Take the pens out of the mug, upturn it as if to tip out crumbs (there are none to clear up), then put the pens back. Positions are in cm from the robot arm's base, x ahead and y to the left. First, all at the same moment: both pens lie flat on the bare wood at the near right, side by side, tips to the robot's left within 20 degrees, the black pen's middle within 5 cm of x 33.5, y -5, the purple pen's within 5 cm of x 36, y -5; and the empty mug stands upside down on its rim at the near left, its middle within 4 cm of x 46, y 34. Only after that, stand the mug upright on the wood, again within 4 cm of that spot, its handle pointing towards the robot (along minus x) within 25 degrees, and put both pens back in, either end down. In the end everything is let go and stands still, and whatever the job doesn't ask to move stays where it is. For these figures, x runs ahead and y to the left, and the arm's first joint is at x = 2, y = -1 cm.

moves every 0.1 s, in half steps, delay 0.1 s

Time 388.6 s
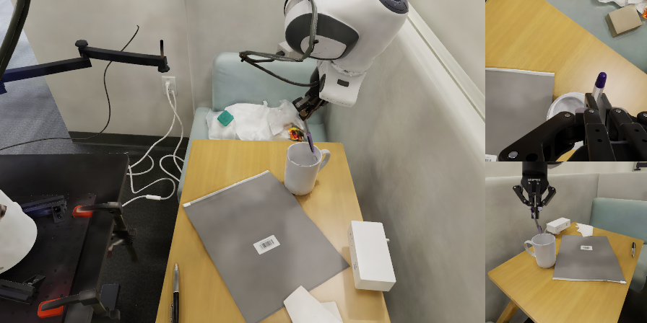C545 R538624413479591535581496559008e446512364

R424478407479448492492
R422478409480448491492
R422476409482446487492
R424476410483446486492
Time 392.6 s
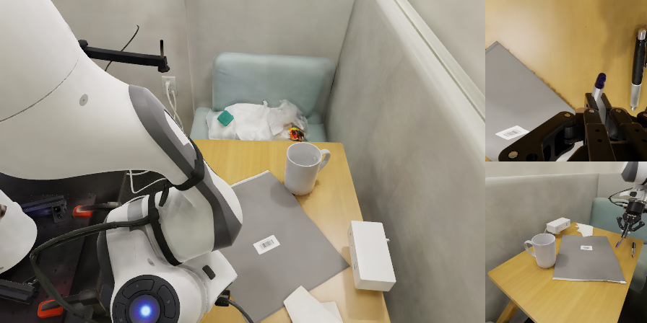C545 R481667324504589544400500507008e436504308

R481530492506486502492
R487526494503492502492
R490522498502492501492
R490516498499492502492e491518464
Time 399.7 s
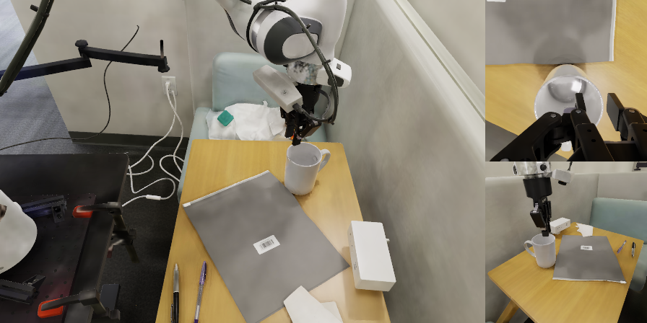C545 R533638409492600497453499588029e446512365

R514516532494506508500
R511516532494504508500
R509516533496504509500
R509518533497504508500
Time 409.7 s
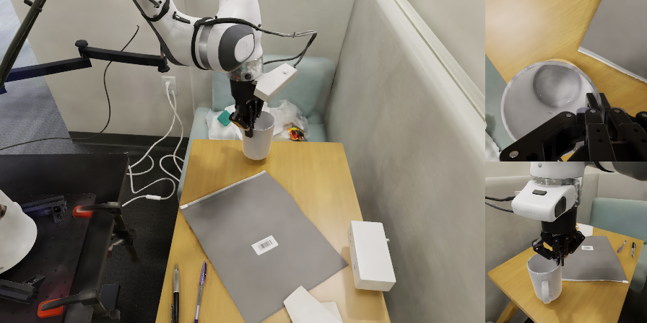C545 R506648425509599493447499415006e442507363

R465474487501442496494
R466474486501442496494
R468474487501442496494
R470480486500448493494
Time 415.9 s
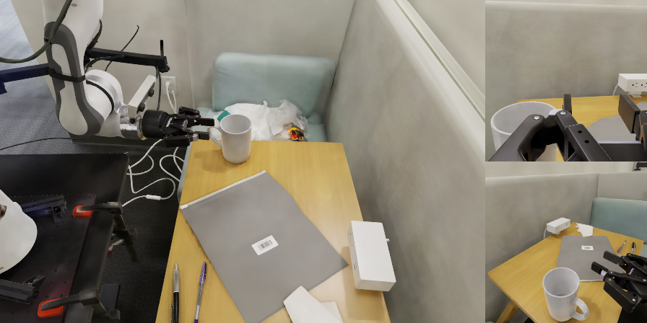C545 R483637418599498485485499401052e416522403

R498528503494516481500
R494526501494516481500
R494526501494518481500
R494526501495518479500
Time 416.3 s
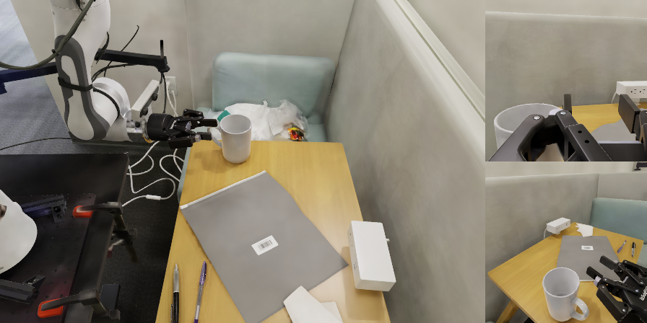C545 R484639420597488480480500402052e415531408

R493524500494516484500
R492522494495514489500
R490518490496514492500
R489514488495512494500
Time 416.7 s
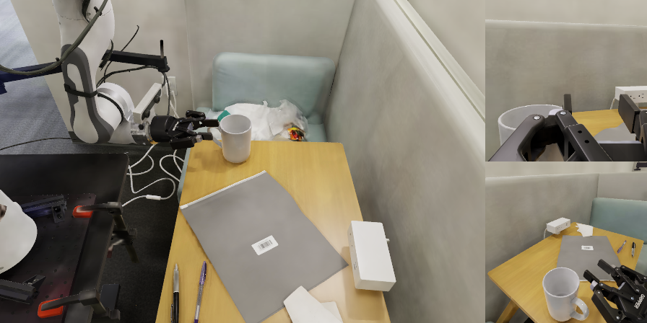C545 R484641422596482478478501402052e415537410

R490512486495512497500
R490512486495510497500
R491510489495508497500
R492508494496506499500
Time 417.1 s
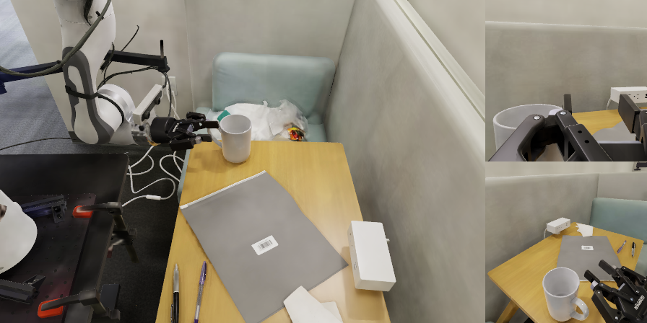C545 R484642421595480475475501403052e414539411

R496506499
hold
hold
hold
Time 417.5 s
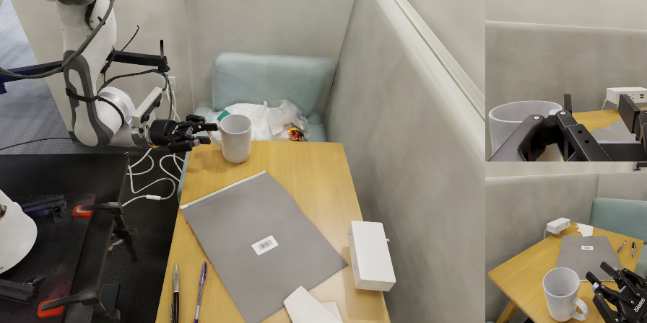C545 R483643420594479473473500404052e414542412

hold
hold
hold
R500498497
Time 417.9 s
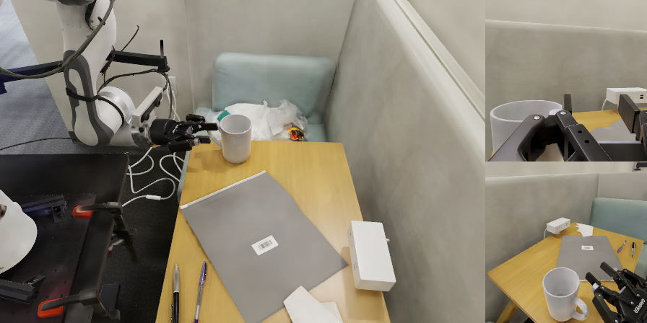C545 R483643421594479473473500404052e414542412

R501498496
R501496496
R500496510500500497500
R500496524500498497500
R498496545499496494500
R498498562499494492500
R497500577498492489500
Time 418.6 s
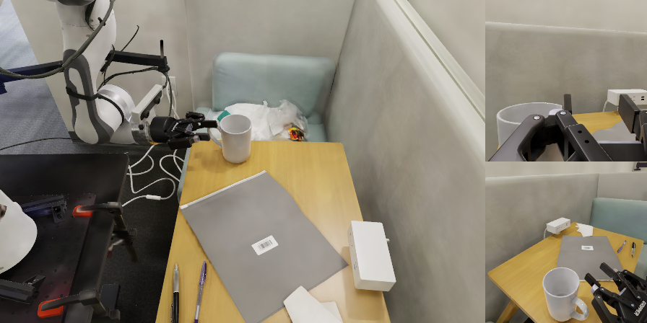C545 R483642423594478473473500404052e414542412

R495506587496492488500
R497522581495490489500
R499532575496490492500
R502552556498490499500
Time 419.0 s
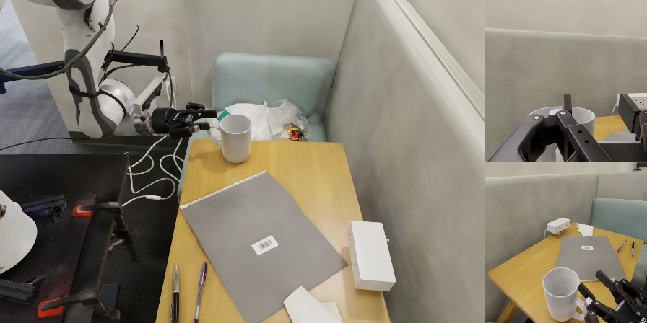C545 R482641433593476474473500404052e412545414

R506564543499490504500
R507556532499492504500
R510560527500492507500
R513560524503492510500
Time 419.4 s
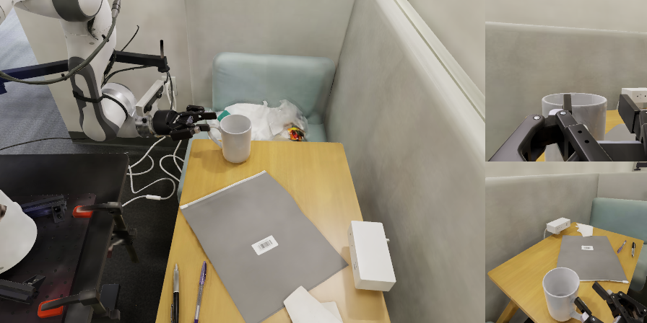C545 R481646436594476475474500403052e411550415

R514556522502492511500
R515550520503492510486
R515546518501492508486
R516540516501492508489
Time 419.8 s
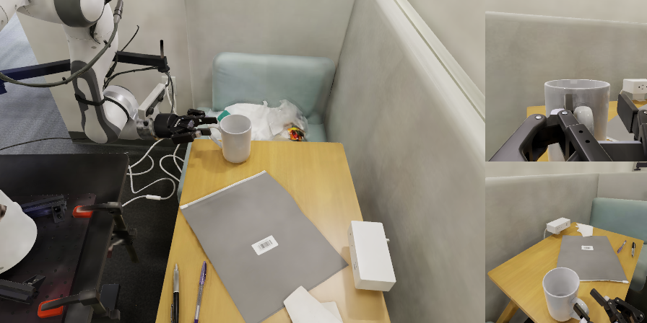C545 R482650437595479475474500403050e411552415

R516534516501492506500
R516528516501494506500
R514526515500494503500
R516524516500492503500
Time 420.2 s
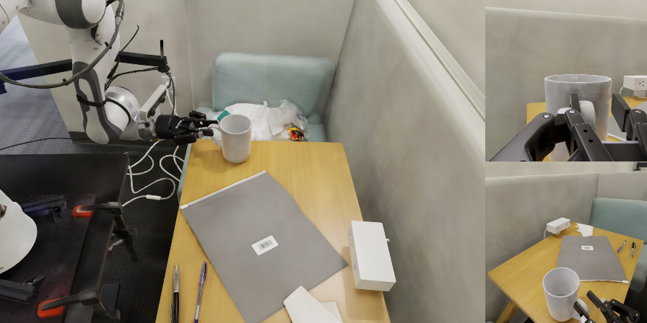C545 R482652437595481475474500403038e412553415

R517524514499492504500
R522524513499492504500
R526522511499492504500
R528522512500492503500
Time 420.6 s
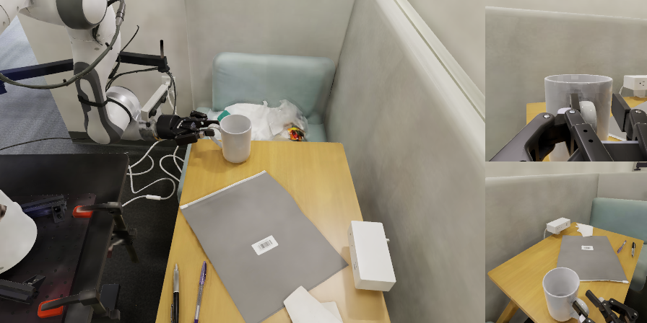C545 R483652437595481474474500403038e412553415

R528520512500492503500
R524520515500492503500
R520522514500492503500
R517522514499492504462
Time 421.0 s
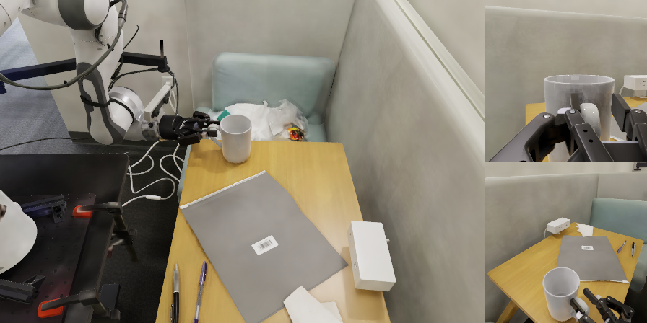C545 R485652436595481474474500404038e413553414

R516522516499492504462
R514522515499492504464
R514520515500492503473
R511518508500494503482
